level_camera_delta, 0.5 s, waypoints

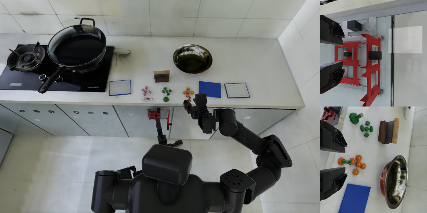R 181 903 514, -15 55 82, 97 -5 22, 32. L -19 1120 472, -23 0 97, 0 100 0, 36. Camera 961, 0 88 47, 100 0 0

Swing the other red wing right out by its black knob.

R504487510496510505501 L500501500499500500499
